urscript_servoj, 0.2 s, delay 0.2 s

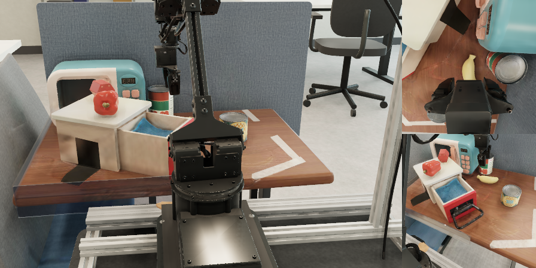R joints 4 36 -25 2 80 -94, 432 30 113, 2 -1 -100, 99 13 2, 53. Camera -523 65 379, 92 -10 -38, -11 -99 0
servoj([0.0654, 0.6257, -0.4361, 0.0371, 1.3972, -1.6444])
rq_move(3)

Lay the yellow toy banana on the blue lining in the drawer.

servoj([0.0499, 0.6617, -0.3752, 0.0350, 1.3036, -1.6534])
rq_move(0)
